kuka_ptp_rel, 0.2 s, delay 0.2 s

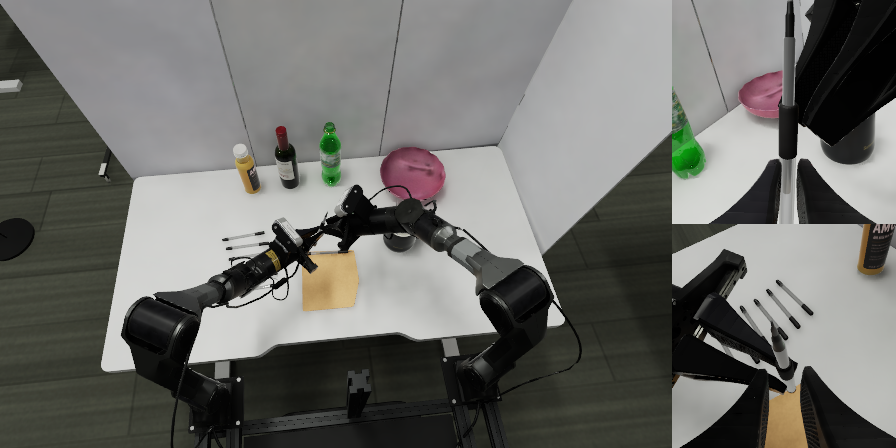R joints 30 97 -66 66 36 -76, 332 9 228, 28 79 -54, 88 -44 -19, 17. L joints -27 93 -35 36 -44 -11, 333 41 195, 60 -76 -26, -80 -58 -15, 8. Camera -133 16 1063, 49 -2 -87, -8 -100 -2

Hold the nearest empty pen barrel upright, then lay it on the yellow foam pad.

R: PTP_REL {A1 1.98, A2 -8.28, A3 6.72, A4 -15.39, A5 -10.17, A6 16.51}
R: GRIP(17.2)
L: PTP_REL {A1 -5.74, A2 0.68, A3 -5.97, A4 -3.48, A5 16.78, A6 7.62}
L: GRIP(0.0)
